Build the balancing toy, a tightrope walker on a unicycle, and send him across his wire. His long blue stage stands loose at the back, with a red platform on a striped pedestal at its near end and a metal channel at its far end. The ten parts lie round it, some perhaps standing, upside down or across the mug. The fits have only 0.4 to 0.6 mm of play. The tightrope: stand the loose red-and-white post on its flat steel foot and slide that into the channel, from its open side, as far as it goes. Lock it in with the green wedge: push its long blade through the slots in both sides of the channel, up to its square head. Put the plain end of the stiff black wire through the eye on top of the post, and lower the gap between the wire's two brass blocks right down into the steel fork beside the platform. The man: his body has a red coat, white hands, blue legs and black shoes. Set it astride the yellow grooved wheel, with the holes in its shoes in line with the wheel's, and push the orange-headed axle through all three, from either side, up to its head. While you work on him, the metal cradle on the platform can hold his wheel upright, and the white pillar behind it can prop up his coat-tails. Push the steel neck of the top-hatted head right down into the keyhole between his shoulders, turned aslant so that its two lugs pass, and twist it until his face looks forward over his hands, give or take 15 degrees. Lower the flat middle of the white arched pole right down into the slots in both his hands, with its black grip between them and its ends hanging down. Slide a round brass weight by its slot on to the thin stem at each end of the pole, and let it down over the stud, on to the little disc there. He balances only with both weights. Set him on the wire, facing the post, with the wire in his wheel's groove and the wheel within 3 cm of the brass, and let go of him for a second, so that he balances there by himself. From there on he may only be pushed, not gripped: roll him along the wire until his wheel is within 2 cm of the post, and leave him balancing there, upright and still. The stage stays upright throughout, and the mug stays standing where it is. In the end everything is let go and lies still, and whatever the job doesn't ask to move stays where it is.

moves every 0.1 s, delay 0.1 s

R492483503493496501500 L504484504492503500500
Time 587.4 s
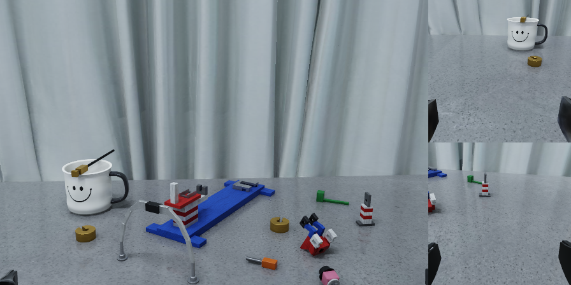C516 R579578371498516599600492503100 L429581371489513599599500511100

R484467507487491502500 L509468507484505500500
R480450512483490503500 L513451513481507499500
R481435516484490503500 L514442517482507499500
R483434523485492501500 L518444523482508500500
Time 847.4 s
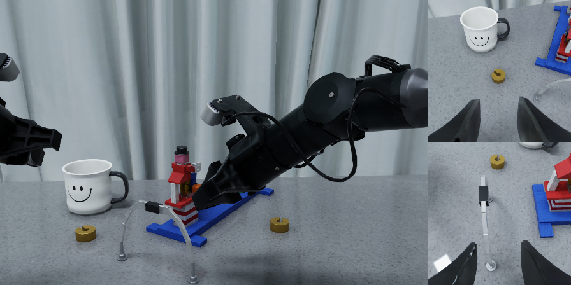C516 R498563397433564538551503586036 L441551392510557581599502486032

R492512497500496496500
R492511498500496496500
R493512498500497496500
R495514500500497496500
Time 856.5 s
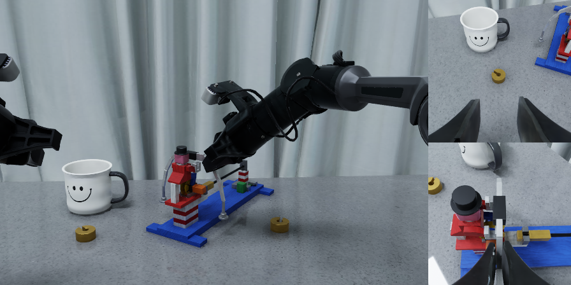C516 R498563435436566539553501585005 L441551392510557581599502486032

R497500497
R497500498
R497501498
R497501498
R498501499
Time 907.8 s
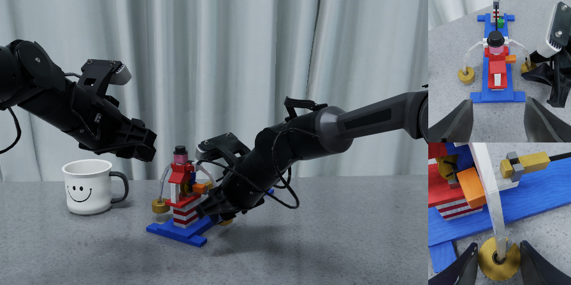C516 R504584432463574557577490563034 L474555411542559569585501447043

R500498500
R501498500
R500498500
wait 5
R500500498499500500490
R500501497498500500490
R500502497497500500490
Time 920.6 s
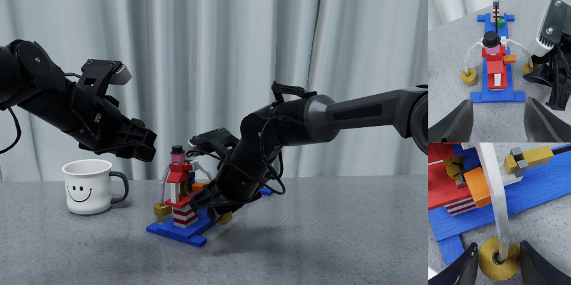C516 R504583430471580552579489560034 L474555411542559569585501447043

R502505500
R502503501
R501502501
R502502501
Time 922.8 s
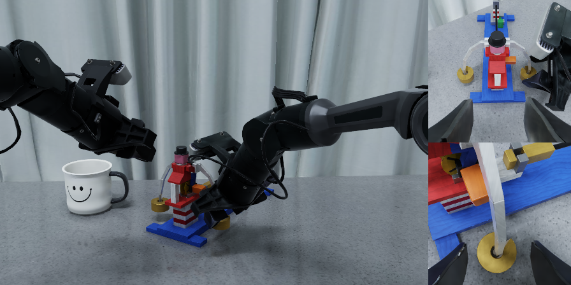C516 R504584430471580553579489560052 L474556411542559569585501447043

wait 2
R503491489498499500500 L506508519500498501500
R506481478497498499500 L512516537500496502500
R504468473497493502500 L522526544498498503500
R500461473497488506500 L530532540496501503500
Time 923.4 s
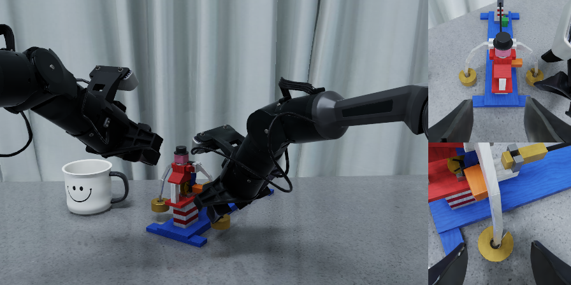C516 R506579427470580552579490561052 L476560417539561569586501449043

R498464482500484510500 L523520523498502502500
R501469493502484513500 L513506510
R505472502505485515500 L505494504
R506471507508487516500 L503489503504500500500
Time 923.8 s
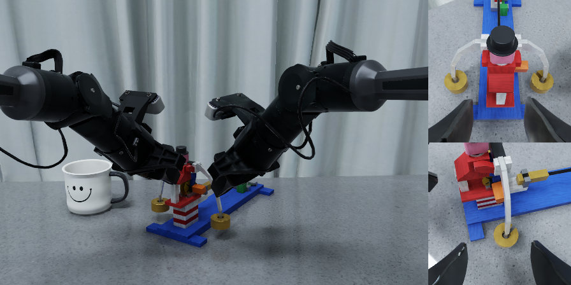C516 R507566422453575547569497573052 L482570424539566564586500448043

R507466514512490517500 L503490502503501500500
R509462518515492518500 L502491501503501500500
R523466525515498517500 L502493501
R536472530514503515500 L501495500
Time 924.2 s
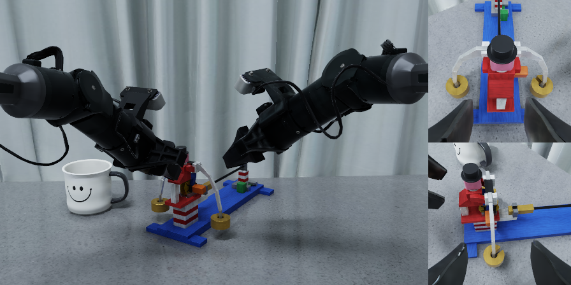C516 R512555427436559550560497580052 L482568425539565565586501448043

R549494531506510509500 L501496500
R556512529498513505500 L500497500
R536516517494509505500 L500498500
R514511507495504505500
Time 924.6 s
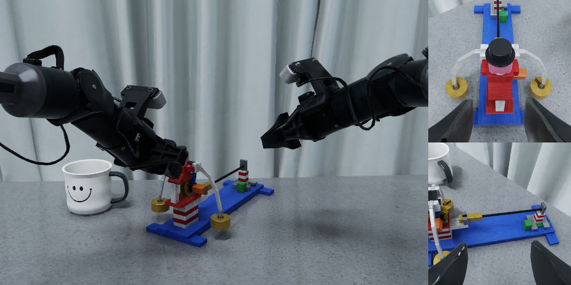C516 R530552437440549562569493572052 L483567425539564566585501448043

R497508501496500505500
R492506500496499505500
R491505499496498506500
R491505499496498506500
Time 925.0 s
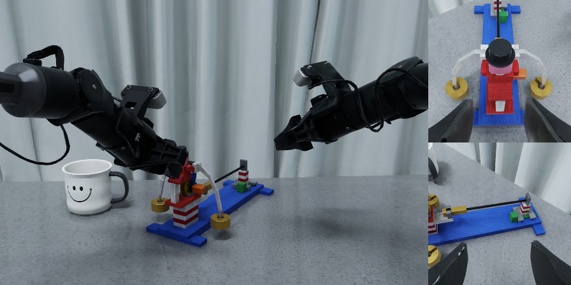C516 R533553439442550564571494570052 L483567425539564566585501448043

R492505499496498505500
R493506498497498503500
R495504498498498501500
R497502498
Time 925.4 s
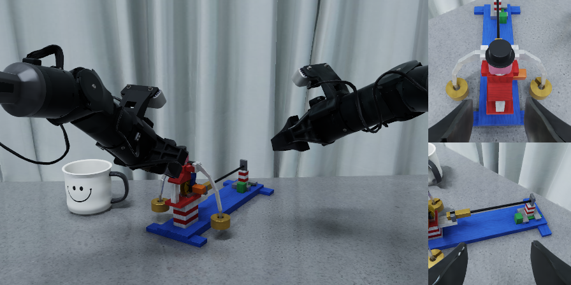C516 R532554439440549563571498570052 L483567425539564566585502448043

R498501499
hold
hold
hold
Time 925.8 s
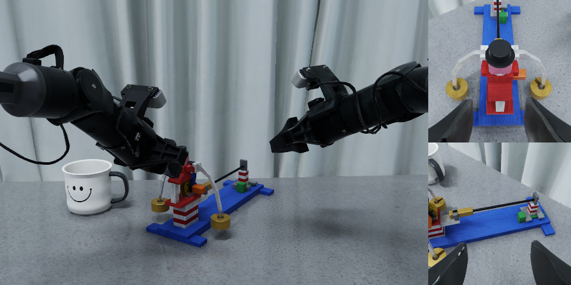C516 R531555439439550562571499571052 L483567425539564566585502448043

hold
L504504506
L508508511501500499500
L509511513
L508515512
L508513509
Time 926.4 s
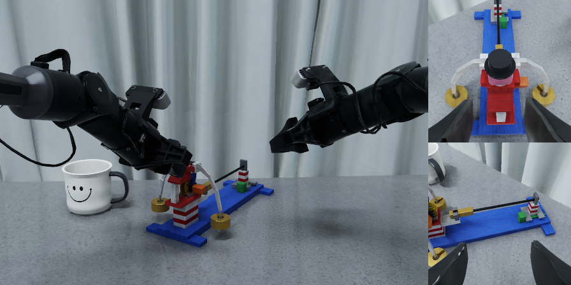C516 R531555439439550562571499571052 L484568428539563567585503447043

L507511507
L505509505
L504508505
L504509505
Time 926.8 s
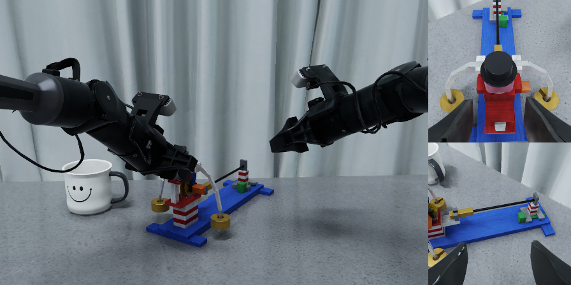C516 R531554439439550562571499571052 L486571430539563567585503447043

L505509505498500500500
L505509505
L503507503
L501505501
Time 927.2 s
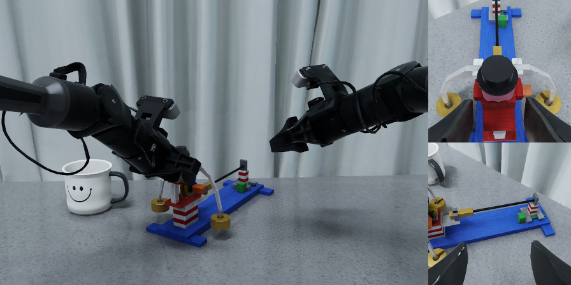C516 R531554439439549562571499571052 L487573432540563567585503447043

L500504500
L500504500
L500504500
L500504500
L500503500
L500502500
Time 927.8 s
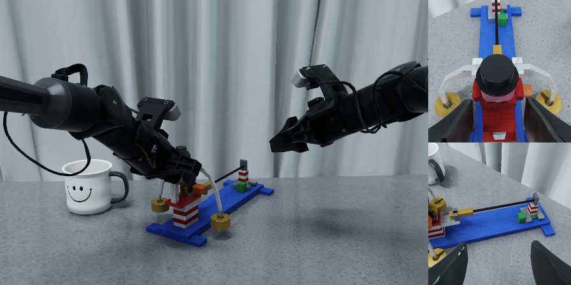C516 R531554439439550562571499571052 L487573432540563566585503447043

hold
hold
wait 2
L500501500499500500469
L500501500499500500469
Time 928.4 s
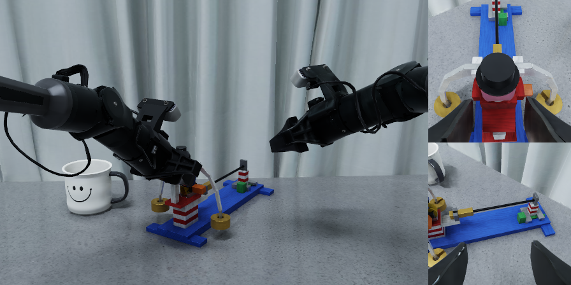C516 R531554439439550562571499571052 L487574432539564566585502447036

L500500499500500500483
L500501499500500500489
L500501499500500500489
L500501499500500500489
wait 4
L499500500
hold
L499499500
L499498501
L499498502
L499497502
L499496502
L498495503499500500490
L498494502
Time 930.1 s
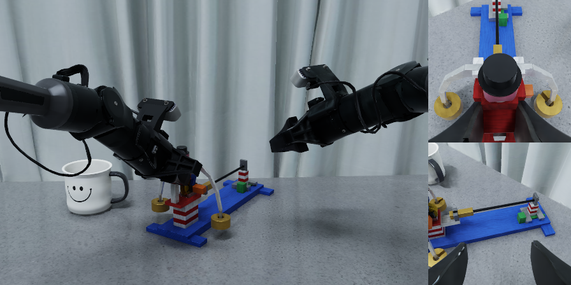C516 R531554439439550562571499571052 L487574432539564566585502447024

L499492502
L499491503
L499490502
L499488502
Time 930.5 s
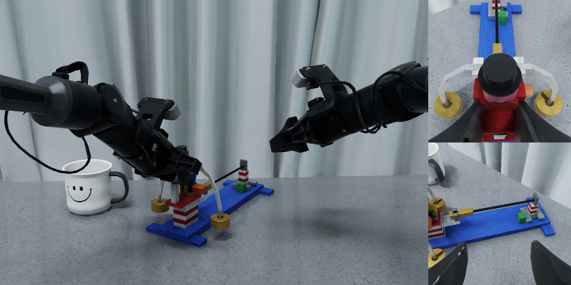C516 R531554439439550562571499571052 L487573432539565565585501447024

L499487502
L499484503
L499481503
L502480508
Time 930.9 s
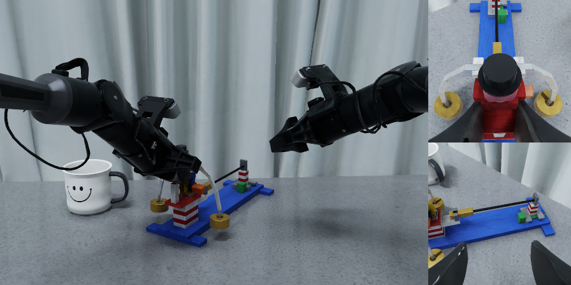C516 R531554439439550562571499571052 L487573432539566564585501447024

L505480512503499499490
L509480518504499499490
L512480521505499499490
L513480522505499498490
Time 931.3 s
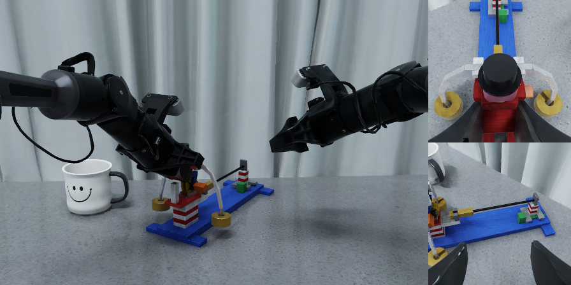C516 R531554439439550562571499571052 L488573434538568562585500447024

L513482522505499498490
L513481522505500498490
L513478521506500498490
L513481521505500499490
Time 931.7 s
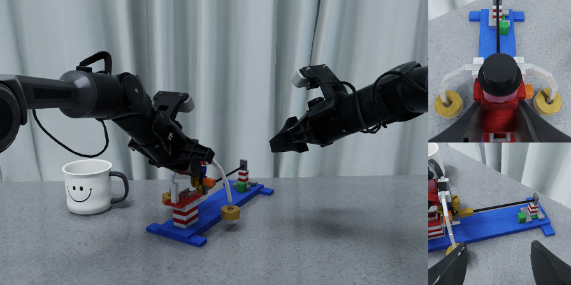C516 R531554439439550562571499571052 L492572441538568563585500448024

L512483520504500499490
L512483520504500499490
L512481519504500499490
L508481513504500499490
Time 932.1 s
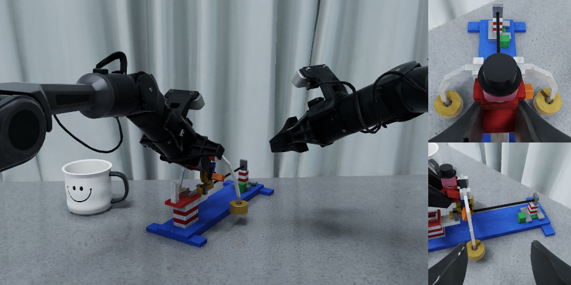C516 R531554439439550562571499571052 L496573447538568563585500448024

L507481511505500499490
L506480510505500499490
L507480510505500498490
L504478507506500498490
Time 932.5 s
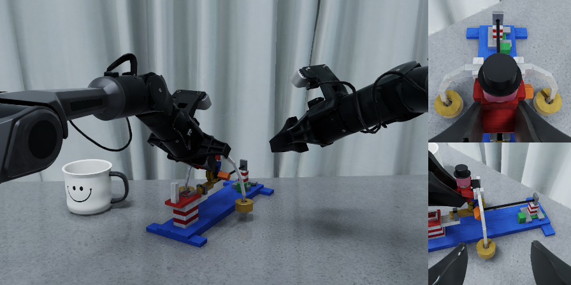C516 R531554439439550562571499571052 L499574451538569562585500448024

L503476506507500498490
L503478507507500498490
L503480506507500498490
L502483505506500498490
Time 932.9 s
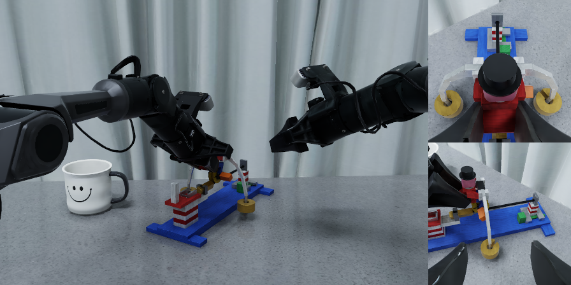C516 R531554439439550562571499571052 L500575452538568562585500448024

L501484503506500498490
L500484503506500498490
L500484502505500498490
L500484501504500499490
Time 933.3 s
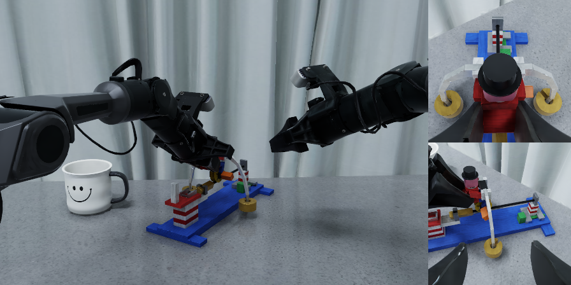C516 R531554439439550562571499571052 L500575453539567564585500448024

L499484501504500499490
L499484500504500499490
L499484501504500499490
L499484501504500499490
L499485501504500499490
L499486501503500499490
L500487501503500499490
L500488501503500499490
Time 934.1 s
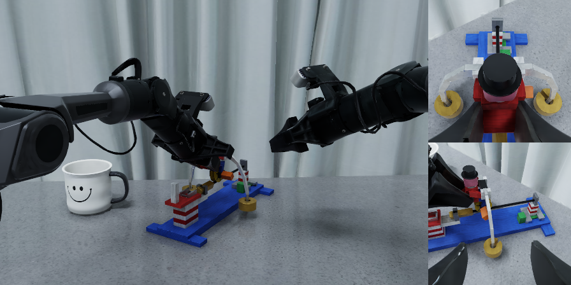C516 R531554439439550562571499571052 L500574453539566564585501448024

L500490501
L500492502
L500495502
L500497502
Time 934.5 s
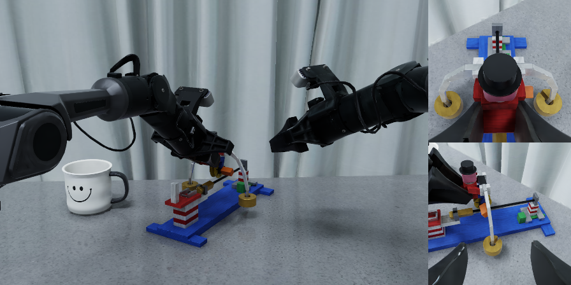C516 R531554439439550562571499571052 L500572453539565565585501447024

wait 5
L500501501
L500503500501500500490
L500504499
L499507498
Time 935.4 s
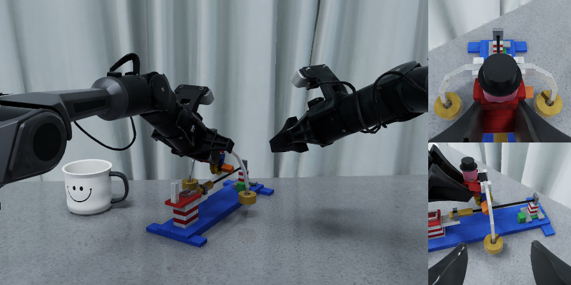C516 R531554439439550562571499571052 L500571454539564566585502447024

L500508497
L500507497
L501507498
L501506498
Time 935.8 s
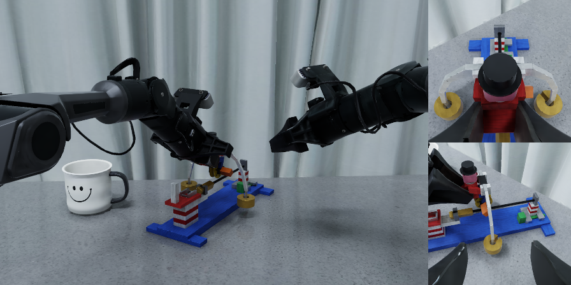C516 R531554439439550562571499571052 L500573454539564566585503447024

L501505498
L501506497
L501506497
L501507496
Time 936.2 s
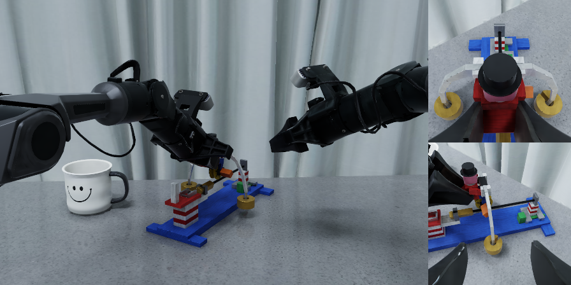C516 R531554439439550562571499571052 L500574454539564567585503447024

L501506496
L501506496
L502506496
L502506496
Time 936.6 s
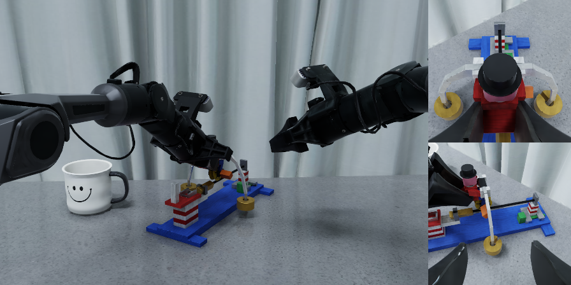C516 R531554439439550562571499571052 L500574453539563567585503448024

L502506496
L501506496
L502506496
L502505497
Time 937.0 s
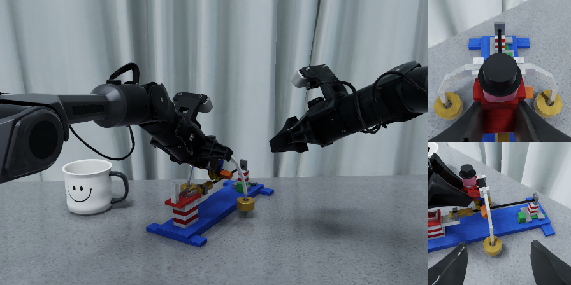C516 R531554439439550562571499571052 L500574453539563567585503448024

L501504498
L501503499
L500502499
L500502499
L500502499
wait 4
L500500500500500500514
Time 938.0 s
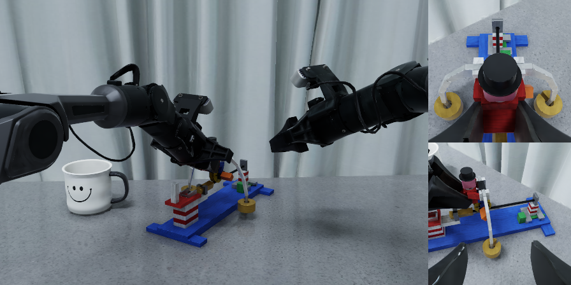C516 R531554439439550562571499571052 L500575453539564566585502447024

L500499501500500500514
L500500501500500500509
L500505500
L500507500
